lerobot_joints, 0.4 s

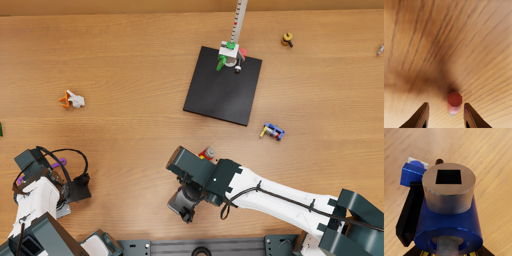R joints 60 93 55 -35 2 -85, 180 34 75, 19 23 -95, 57 77 30, 28. L joints 36 80 29 -32 -22 105, 127 418 24, -13 36 -92, -92 -39 -2, 31. Camera 34 43 928, 32 -1 -95, -3 -100 0
{"right_j1.pos": 59.8, "right_j2.pos": 92.8, "right_j3.pos": 54.7, "right_j4.pos": -34.8, "right_j5.pos": 2.3, "right_j6.pos": -85.1, "right_grip.pos": 30, "left_j1.pos": 35.9, "left_j2.pos": 79.6, "left_j3.pos": 29.1, "left_j4.pos": -32.2, "left_j5.pos": -21.7, "left_j6.pos": 104.7, "left_grip.pos": 33}

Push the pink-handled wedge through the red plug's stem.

{"right_j1.pos": 59.8, "right_j2.pos": 92.8, "right_j3.pos": 54.7, "right_j4.pos": -34.8, "right_j5.pos": 2.3, "right_j6.pos": -85.1, "right_grip.pos": 0, "left_j1.pos": 37.0, "left_j2.pos": 80.5, "left_j3.pos": 28.4, "left_j4.pos": -31.4, "left_j5.pos": -20.9, "left_j6.pos": 105.4, "left_grip.pos": 33}
